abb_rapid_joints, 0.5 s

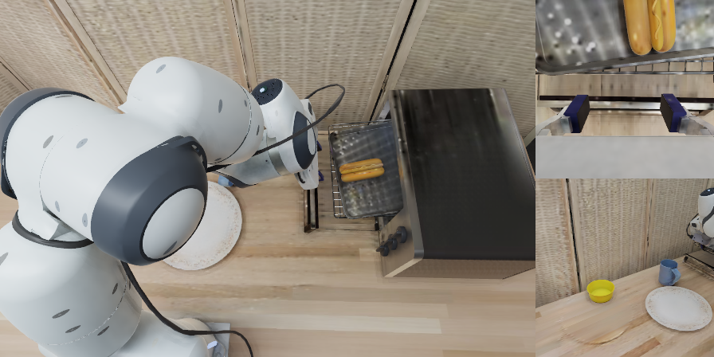R joints -15 16 -19 -137 -41 160 -41, 435 -311 129, 1 -38 -93, -100 -1 0, 75. Camera -1 -250 919, 44 7 -89, 3 -100 -6
MoveAbsJ [-15.3,15.5,-19.4,-136.6,-41.5,159.9,-40.8], vmax, fine, tool0;
g_MoveTo 74.6;

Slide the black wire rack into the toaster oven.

MoveAbsJ [-14.8,22.0,-19.7,-133.8,-41.8,162.7,-38.0], vmax, fine, tool0;
g_MoveTo 75.1;
